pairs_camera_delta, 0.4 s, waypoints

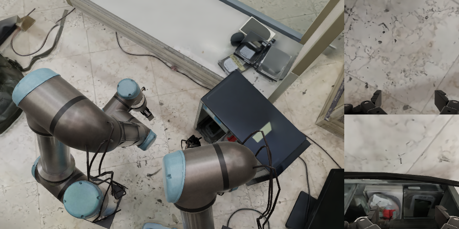R 155 141 1341, 45 -14 88, -67 -71 22, 87. L -130 -21 1378, 8 23 97, -66 -71 23, 84. Camera 1436, 0 -30 -96

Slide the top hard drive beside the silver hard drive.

R: position x=+1 y=+1 z=-8 rotation rx=+0.3 ry=+0.1 rz=+0.0 grip=+1 | L: position x=-2 y=-1 z=-1 rotation rx=+0.1 ry=-0.4 rz=-0.3 grip=+1
